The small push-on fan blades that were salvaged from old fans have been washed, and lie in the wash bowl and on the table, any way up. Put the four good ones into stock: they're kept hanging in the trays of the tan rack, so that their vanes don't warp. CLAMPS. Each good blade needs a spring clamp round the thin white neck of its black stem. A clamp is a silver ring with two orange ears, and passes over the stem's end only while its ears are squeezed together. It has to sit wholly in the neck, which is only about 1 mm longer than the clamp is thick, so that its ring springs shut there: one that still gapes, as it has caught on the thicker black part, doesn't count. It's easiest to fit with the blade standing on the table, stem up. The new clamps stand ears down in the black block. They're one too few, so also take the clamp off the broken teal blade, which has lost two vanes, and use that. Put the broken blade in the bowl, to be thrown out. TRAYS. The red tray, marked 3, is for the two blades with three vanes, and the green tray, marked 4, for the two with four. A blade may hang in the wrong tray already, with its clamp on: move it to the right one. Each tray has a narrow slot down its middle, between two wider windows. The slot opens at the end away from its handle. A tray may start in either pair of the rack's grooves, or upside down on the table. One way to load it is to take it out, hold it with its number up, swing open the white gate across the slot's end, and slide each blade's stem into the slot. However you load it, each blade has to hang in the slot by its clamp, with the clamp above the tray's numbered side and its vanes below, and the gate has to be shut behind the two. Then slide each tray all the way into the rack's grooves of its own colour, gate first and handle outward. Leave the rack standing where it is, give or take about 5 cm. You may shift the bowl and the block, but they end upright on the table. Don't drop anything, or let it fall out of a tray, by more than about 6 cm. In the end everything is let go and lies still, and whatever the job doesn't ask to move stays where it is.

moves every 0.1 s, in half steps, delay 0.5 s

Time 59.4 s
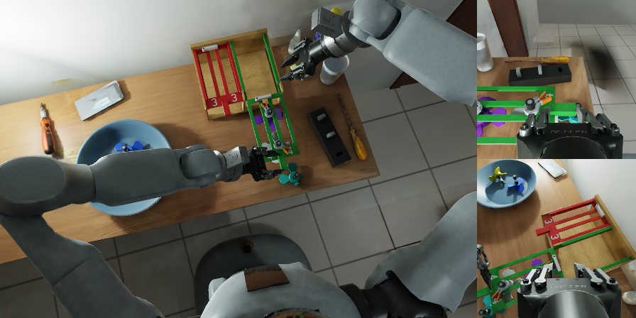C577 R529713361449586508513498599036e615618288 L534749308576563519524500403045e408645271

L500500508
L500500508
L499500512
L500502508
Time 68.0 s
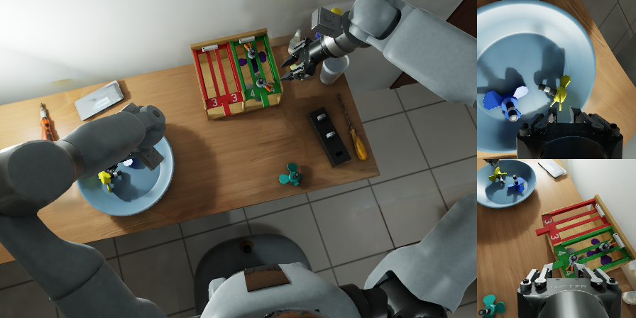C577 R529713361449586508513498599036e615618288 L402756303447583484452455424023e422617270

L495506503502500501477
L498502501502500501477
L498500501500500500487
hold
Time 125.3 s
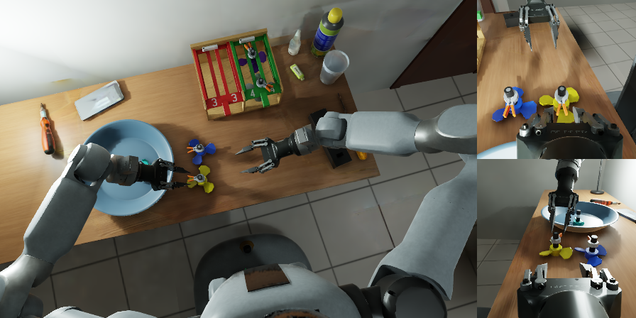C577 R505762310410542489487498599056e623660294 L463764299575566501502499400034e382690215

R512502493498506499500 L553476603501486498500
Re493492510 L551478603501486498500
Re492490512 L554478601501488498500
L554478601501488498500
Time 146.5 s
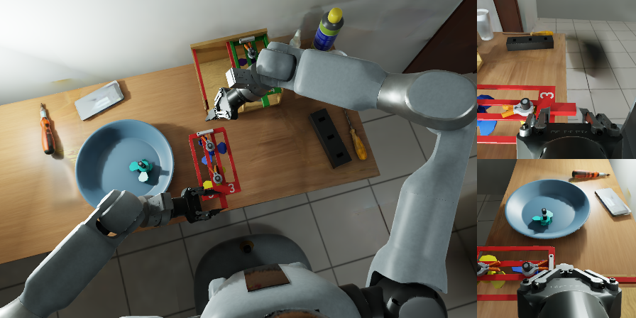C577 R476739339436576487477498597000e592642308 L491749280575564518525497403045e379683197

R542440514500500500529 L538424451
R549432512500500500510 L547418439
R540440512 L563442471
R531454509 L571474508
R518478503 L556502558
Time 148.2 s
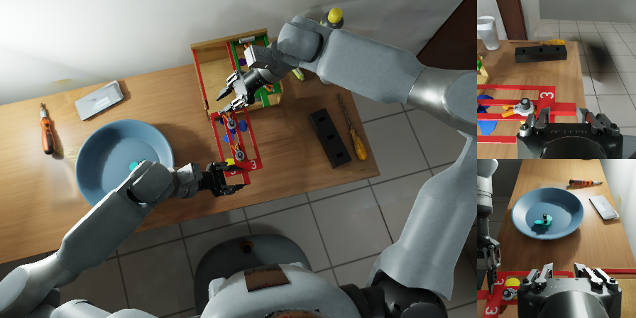C577 R487722341436576486477498597036e601633303 L507749297575564518526497403045e387699220

hold
L499498504
L498498508
L497500510
L497500510e493482508
L495500509e491478510
L490500512
L493500508
L495500509
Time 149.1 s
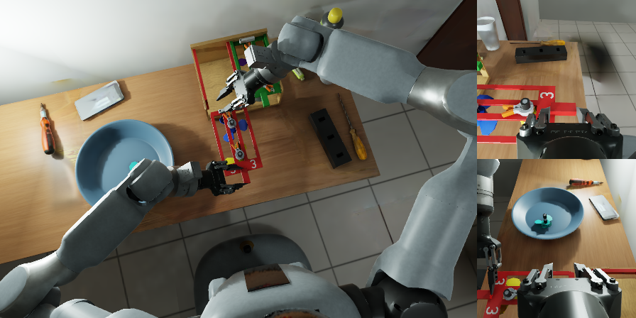C577 R487722341437576486477498597036e601633303 L507749298575564518525497403045e387698221

L497500510
L497500512e495482511
L498502508e493476510
L493504510
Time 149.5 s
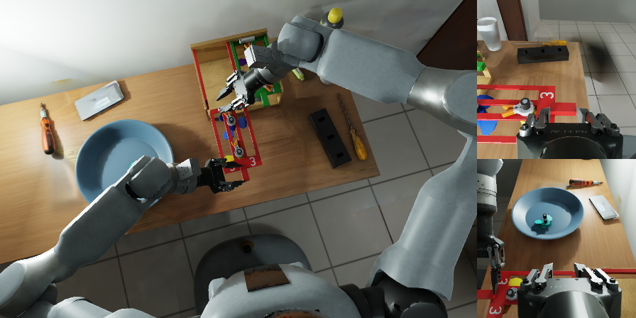C577 R487722341437576486477498597036e601633303 L506749300575564518525497403045e386696223

L492502512
L494500513
L500500508
L500502508e495484509
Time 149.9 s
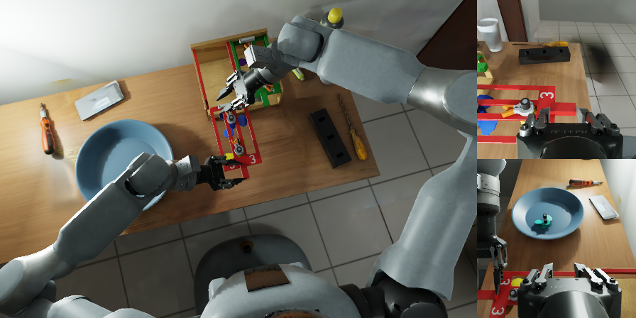C577 R487722341437576486477498597036e601633303 L506748301575563517525497403045e386695224

L497502510e495480511
L492504514
L495502511
L497502510
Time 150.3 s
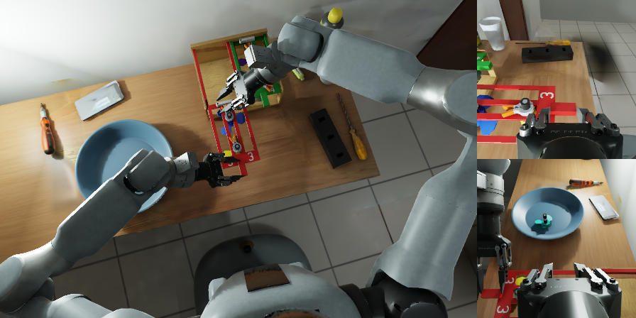C577 R487722341437576486477498597036e601633303 L505749304575564518525497403045e386693226

L497504510
L497504512e497486510
L498504508e495484509
L495502509
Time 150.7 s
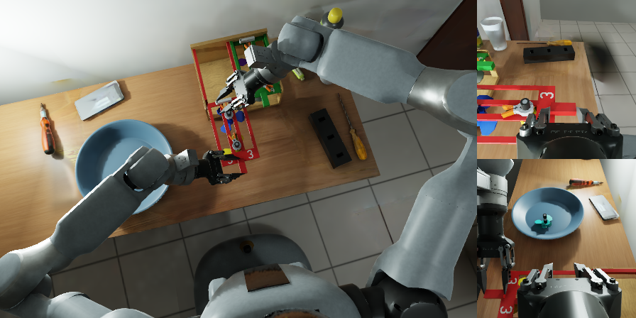C577 R487722341437576486477498597036e601633303 L504749305575564518525497403045e385691228

L495502511
L496500513
L500500508
L497500510
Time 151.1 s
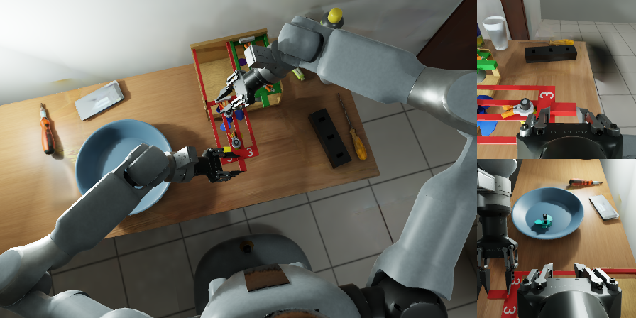C577 R487722341437576486477498597036e601633303 L504750307575564517525497403045e386691229

L497500512e497484510
L496500513e497482512
L495500511
L495500509
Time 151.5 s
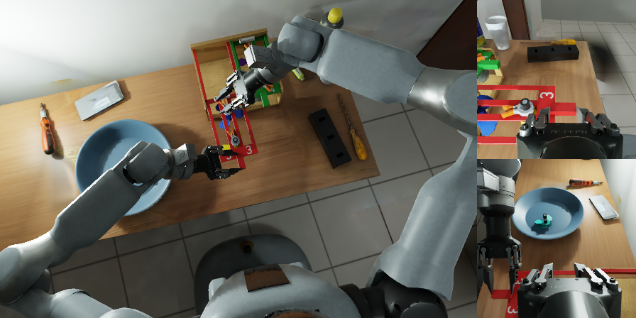C577 R487722341437576486477498597036e601633303 L504750309575564517525497403045e386689231

L497500510
L500500508
L499500504
hold
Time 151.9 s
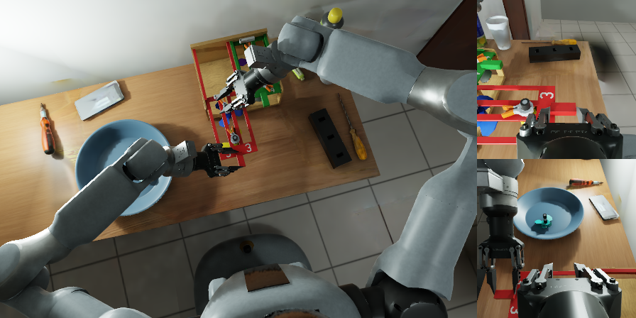C577 R487722341437576486477498597036e601633303 L503750311575564517525497403045e386688232

hold
L493500523
L489500545
L482500570
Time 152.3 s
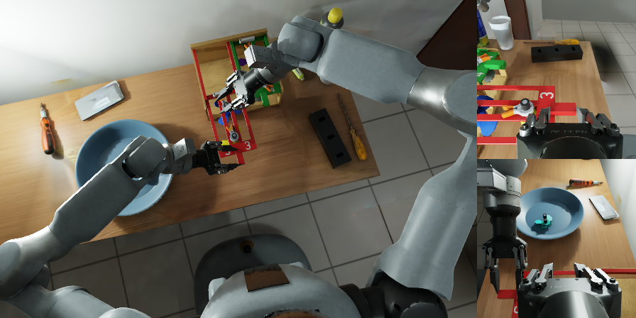C577 R487722341437576486477498597036e601633303 L503750312575564518525497403045e386688234

L479500579
L476500587
L475502586
L473502592
L468498601502494499490
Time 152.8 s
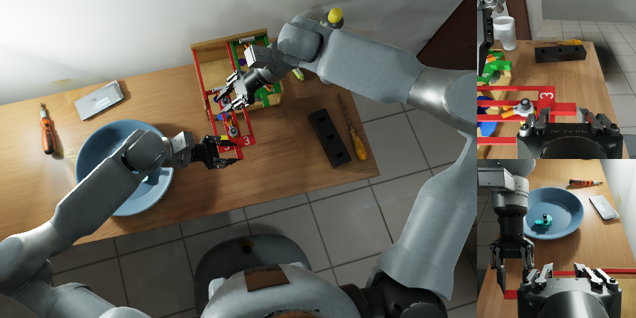C577 R487722341437576486477498597036e601633303 L501750319575563517524497403045e388688238

L474500582
L475500578
L482500555
L485502537
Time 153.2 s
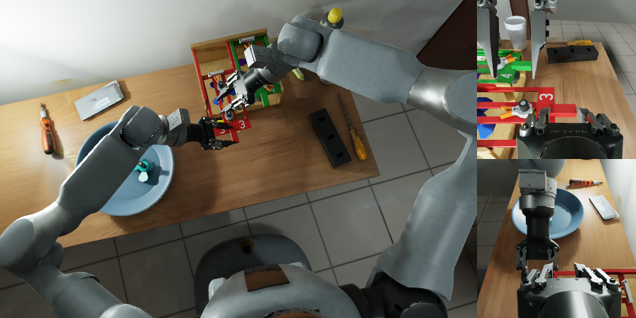C577 R487722341437576486477498597036e601633303 L498750335576563516524497403045e393689247

L489502522e510508507
L493502517
L495500509
L494500505
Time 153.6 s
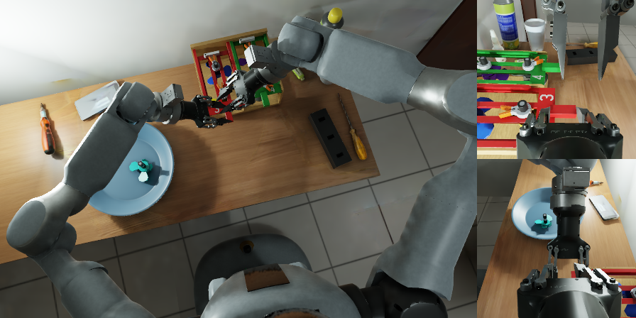C577 R487722341437576486477498597036e601633303 L495750347576563517524496403045e398689254

L495500503
L495500503
L497500503
L497500503
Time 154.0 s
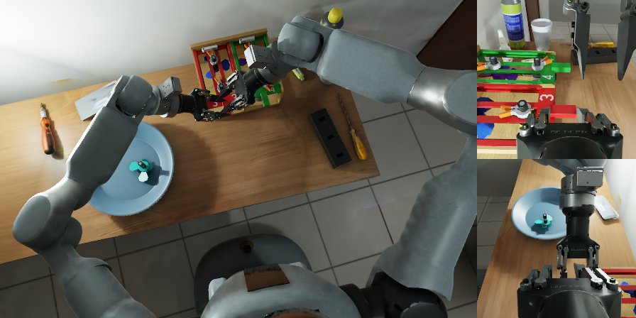C577 R487722341437576486477498597036e601633303 L494750351576563517525496403045e400689256

L497500503
L497500503
L498502501
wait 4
L498500501502500501520
L498500501502500501520
L500500500500500500518
L506500493498502499506
L506500493
L506500495
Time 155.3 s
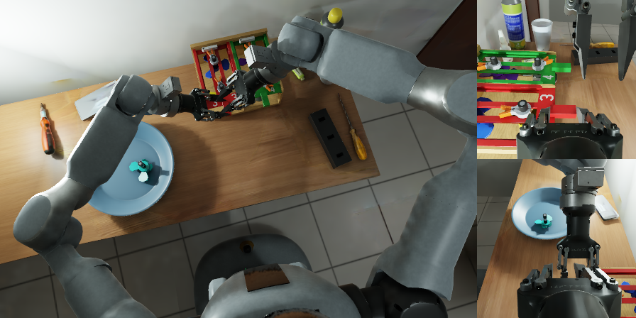C577 R487722341437576486477498597036e601633303 L493750351576563518525497403046e400689256

L505500497
hold
L493484496
L485468495
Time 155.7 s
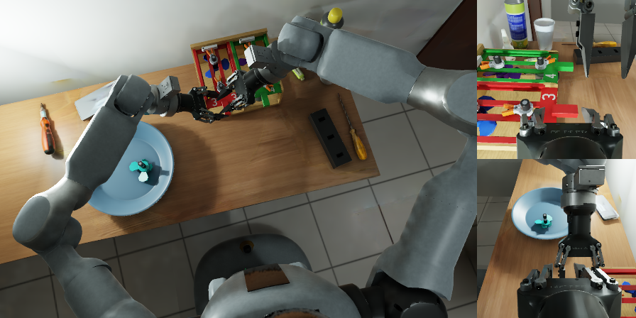C577 R487722341437576486477498597036e601633303 L493750351576563518526497403063e400689256

L474450496
L472442496
L476450497
L482462499
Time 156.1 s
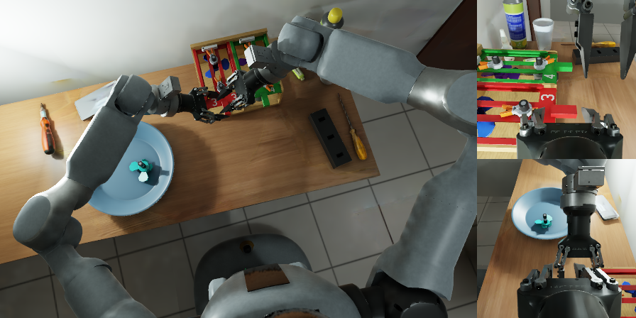C577 R487722341437576486477498597036e601633303 L493749350576563517525496403063e399688256

L490480497
L496492501
hold
hold
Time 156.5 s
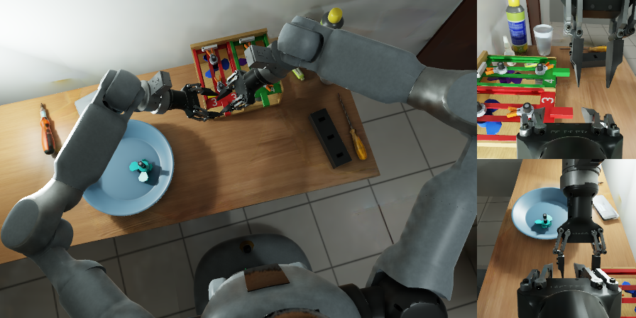C577 R487722341437576486477498597036e601633303 L488739350576563517525496403063e396685254

hold
hold
hold
hold
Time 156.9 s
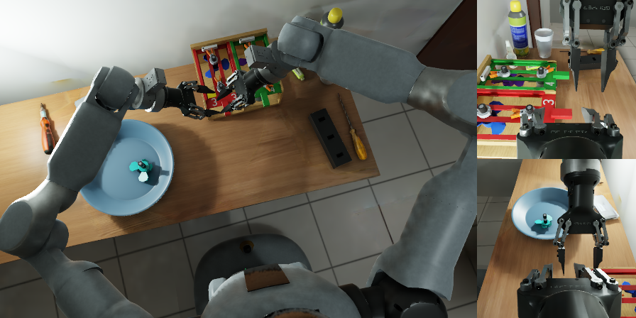C577 R487722341437576486477498597036e601633303 L487737349576563517525497403063e395683254

hold
hold
hold
hold
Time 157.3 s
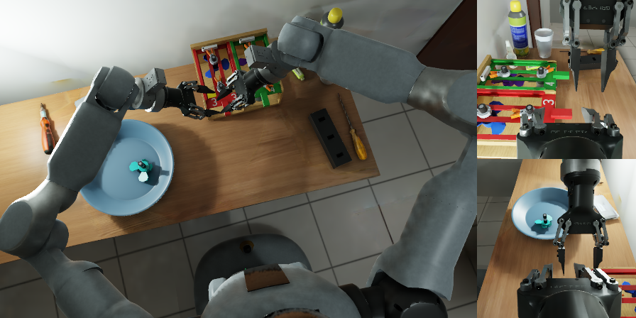C577 R487722341437576486477498597036e601633303 L487737349576563517525497403063e395683254

hold
hold
hold
hold
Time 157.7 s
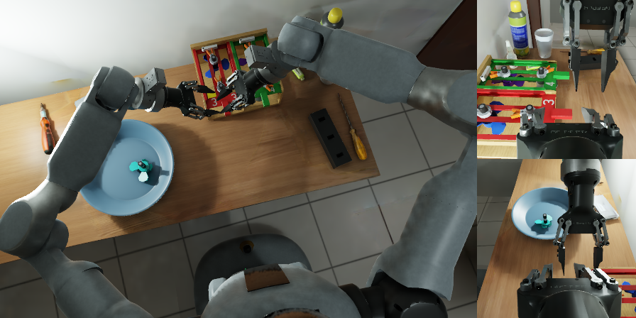C577 R487722341437576486477498597036e601633303 L487737349576563517525497403063e395683254

done
